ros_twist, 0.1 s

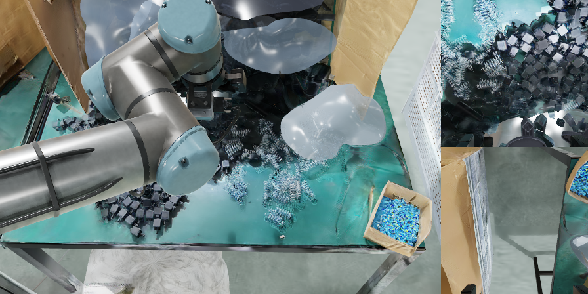R 372 -542 411, 47 -1 -88, 2 100 0, 88. L 536 75 251, 43 2 -90, 0 100 3, 88. Camera -1 -4 842, 56 7 -82, 4 -100 -5

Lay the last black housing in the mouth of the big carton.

right_twist: {linear: {x: 0.000, y: 0.000, z: 0.000}, angular: {x: 0.00, y: 0.00, z: 0.00}}
right_gripper: {position: 0.088}
left_twist: {linear: {x: -0.072, y: 0.019, z: 0.049}, angular: {x: -0.03, y: -0.12, z: 0.00}}
left_gripper: {position: 0.087}
